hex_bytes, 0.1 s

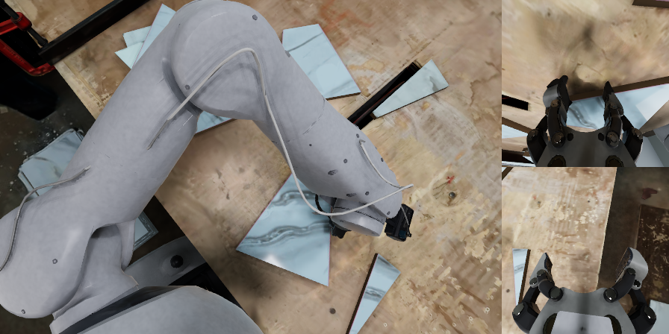R 493 589 -235, 52 59 62, 77 -2 -63, 121. L 215 738 60, 14 99 -3, -36 2 -93, 59. Camera 753, 2 97 23, 100 -2 0

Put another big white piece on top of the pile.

80080080080080080000072280A7DA8117FB788830
